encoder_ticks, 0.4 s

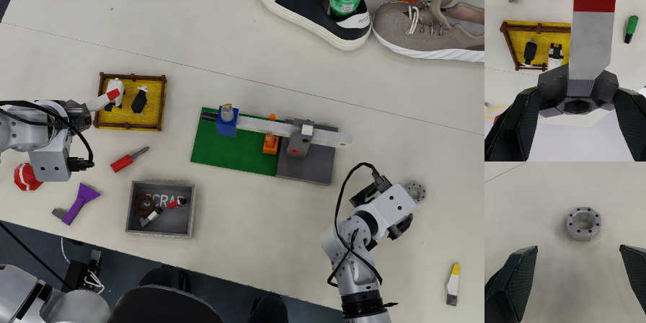R joints -22 -42 22 -4 77 15 -71, 349 -274 41, 66 -53 -52, -63 -78 -1, 65. L joints -133 91 -125 12 29 -62 -43, 296 291 183, 39 12 -91, -28 96 1, 56. Camera 79 -60 947, 28 8 -96, 27 -96 0
1794,1566,2293,2005,2927,2223,1237,65,532,3088,622,2187,2384,1346,1555,56

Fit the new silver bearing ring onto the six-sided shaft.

1786,1561,2288,2029,2911,2212,1242,66,532,3088,622,2187,2384,1346,1555,45
